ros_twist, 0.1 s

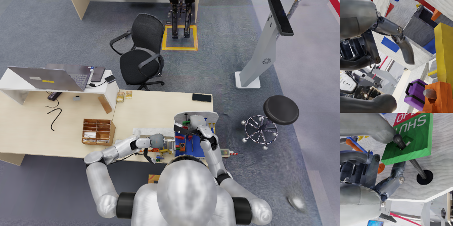R 471 -41 275, 15 20 -97, 98 11 17, 6, tips 41 134 91, 40 145 114, 15 109 55, -1 115 59, -24 114 57. L 387 140 134, 55 -3 -83, -1 100 -5, 45, tips 43 -116 99, 45 -158 130, 17 -105 64, 1 -110 63, -23 -110 63. Camera -19 39 1316, 47 3 -88, 4 -100 -1

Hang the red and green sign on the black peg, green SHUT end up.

right_twist: {linear: {x: 0.000, y: 0.000, z: 0.000}, angular: {x: 0.00, y: 0.00, z: 0.00}}
right_gripper: {position: 0.027}
right_thumb: {thumb_x: 0.005, thumb_y: -0.009, thumb_z: 0.015}
right_index: {index_x: 0.002, index_y: 0.014, index_z: 0.004}
right_middle: {middle_x: 0.000, middle_y: 0.000, middle_z: 0.000}
right_ring: {ring_x: 0.000, ring_y: 0.000, ring_z: 0.000}
right_little: {little_x: 0.000, little_y: 0.000, little_z: 0.000}
left_twist: {linear: {x: 0.000, y: 0.000, z: 0.000}, angular: {x: 0.00, y: 0.00, z: 0.00}}
left_gripper: {position: 0.049}
left_thumb: {thumb_x: 0.000, thumb_y: 0.000, thumb_z: 0.000}
left_index: {index_x: 0.000, index_y: 0.000, index_z: 0.000}
left_middle: {middle_x: 0.000, middle_y: 0.000, middle_z: 0.000}
left_ring: {ring_x: 0.000, ring_y: 0.000, ring_z: 0.000}
left_little: {little_x: 0.000, little_y: 0.000, little_z: 0.000}
